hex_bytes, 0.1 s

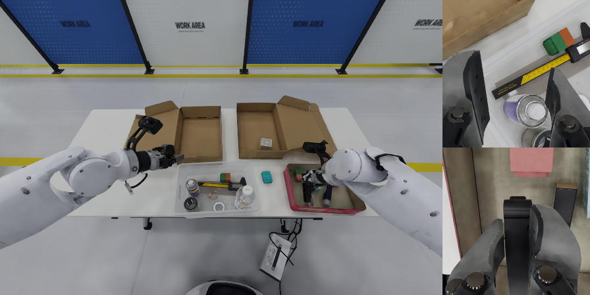R 312 604 270, -9 95 29, 99 11 -4, 17. L -153 472 305, 57 60 56, 81 -28 -52, 40. Camera 682, -1 82 58, 100 1 0

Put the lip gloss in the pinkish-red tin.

7B281786D79A7F97DAE9E7F575778F8BF7D782AA82
